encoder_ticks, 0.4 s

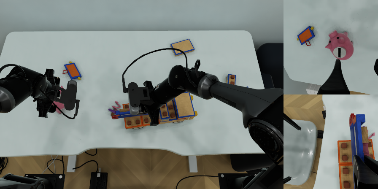R joints 36 108 -61 45 42 -94, 240 9 165, -9 50 -86, 99 13 -3, 6. L joints -10 85 -43 15 39 72, 281 286 188, 24 7 -97, -97 8 -24, 58. Camera -3 6 854, 40 -1 -92, 0 -100 1
2462,3274,1349,2558,2530,981,6,1930,3011,1555,2214,2495,2862,58

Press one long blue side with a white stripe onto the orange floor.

2475,3252,1400,2580,2497,949,0,1930,3010,1557,2213,2495,2862,59
